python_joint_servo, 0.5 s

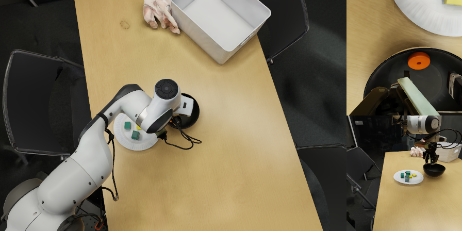R joints -6 44 -4 -69 1 115 15, 748 -112 93, 1 -2 -100, 42 91 -1, 49. Camera 569 -243 1078, 18 12 -98, 54 -84 0
arm.servo_j([-0.100, 0.773, -0.063, -1.210, 0.011, 2.006, 0.270])
arm.gripper.move(0.049)

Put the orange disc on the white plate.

arm.servo_j([-0.128, 0.851, -0.050, -1.075, 0.023, 1.934, 0.213])
arm.gripper.move(0.048)
